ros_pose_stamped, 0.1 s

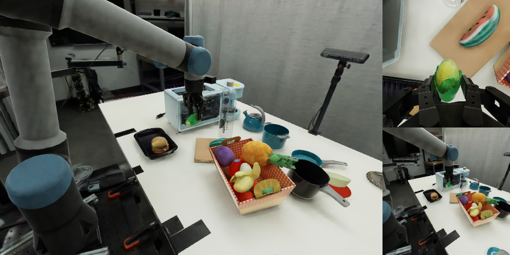R 521 154 177, -1 -4 -100, 15 -99 3, 41. Camera 127 -455 518, 46 74 -49, 85 -53 0
pose: {position: {x: 0.5214, y: 0.1536, z: 0.1770}, orientation: {x: 0.997, y: 0.074, z: -0.005, w: 0.018}}
gripper: {position: 0.0413}

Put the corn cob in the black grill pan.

pose: {position: {x: 0.4471, y: 0.2410, z: 0.1575}, orientation: {x: 0.996, y: 0.092, z: -0.003, w: 0.008}}
gripper: {position: 0.0015}
